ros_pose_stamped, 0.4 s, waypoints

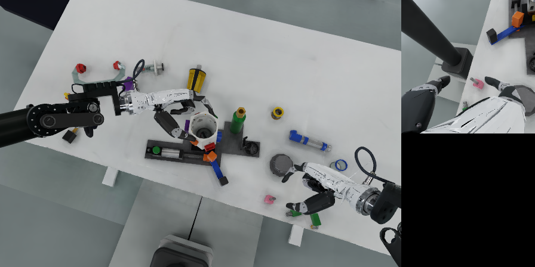R 346 -175 129, -48 54 -69, 87 35 -34, 51, tips 0 93 197, -1 172 206, -11 117 143, -31 122 144, -48 129 144. L 414 56 166, -28 -94 -20, 96 -29 0, 64, tips 26 88 198, 27 177 208, 31 119 145, 50 121 142, 66 128 140. Camera 241 -21 760, 25 12 -96, 36 -93 -2
right_pose: {position: {x: 0.3462, y: -0.1751, z: 0.1289}, orientation: {x: -0.566, y: -0.723, z: -0.072, w: 0.389}}
right_gripper: {position: 0.0507}
right_thumb: {thumb_x: -0.0002, thumb_y: 0.0934, thumb_z: 0.1968}
right_index: {index_x: -0.0009, index_y: 0.1722, index_z: 0.2063}
right_middle: {middle_x: -0.0110, middle_y: 0.1171, middle_z: 0.1432}
right_ring: {ring_x: -0.0305, ring_y: 0.1218, ring_z: 0.1442}
right_little: {little_x: -0.0480, little_y: 0.1294, little_z: 0.1444}
left_pose: {position: {x: 0.4141, y: 0.0556, z: 0.1662}, orientation: {x: 0.621, y: 0.463, z: -0.507, w: 0.377}}
left_gripper: {position: 0.0637}
left_thumb: {thumb_x: 0.0257, thumb_y: 0.0875, thumb_z: 0.1979}
left_index: {index_x: 0.0275, index_y: 0.1767, index_z: 0.2085}
left_middle: {middle_x: 0.0312, middle_y: 0.1190, middle_z: 0.1455}
left_ring: {ring_x: 0.0495, ring_y: 0.1212, ring_z: 0.1422}
left_little: {little_x: 0.0662, little_y: 0.1282, little_z: 0.1397}

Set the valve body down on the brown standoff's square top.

right_pose: {position: {x: 0.3462, y: -0.1749, z: 0.1290}, orientation: {x: -0.566, y: -0.723, z: -0.072, w: 0.389}}
right_gripper: {position: 0.0547}
right_thumb: {thumb_x: -0.0003, thumb_y: 0.0941, thumb_z: 0.1968}
right_index: {index_x: -0.0009, index_y: 0.1717, index_z: 0.2062}
left_pose: {position: {x: 0.4138, y: 0.0553, z: 0.1616}, orientation: {x: 0.621, y: 0.463, z: -0.508, w: 0.377}}
left_gripper: {position: 0.0173}
left_thumb: {thumb_x: 0.0257, thumb_y: 0.0874, thumb_z: 0.1979}
left_index: {index_x: 0.0275, index_y: 0.1763, index_z: 0.2085}
left_ring: {ring_x: 0.0495, ring_y: 0.1212, ring_z: 0.1420}
